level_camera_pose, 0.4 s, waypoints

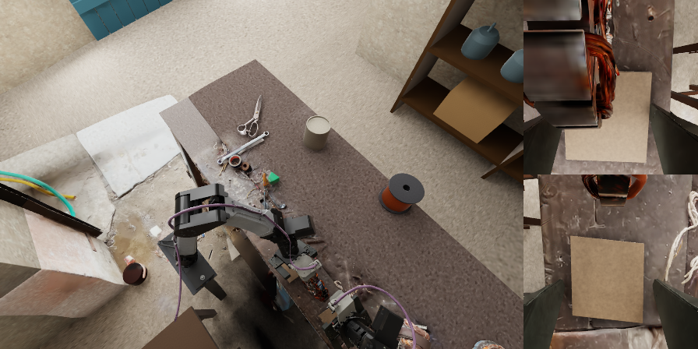R 233 953 40, -38 77 52, 80 -1 60, 86. L 106 961 205, 36 77 -52, -81 -1 -58, 80. Camera 972, 0 86 51, 100 0 0
R558738260462577552580499560086 L527740301536577448419499442080

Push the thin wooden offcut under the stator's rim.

R558739260462577551580499560087 L529739301537577449419500441070
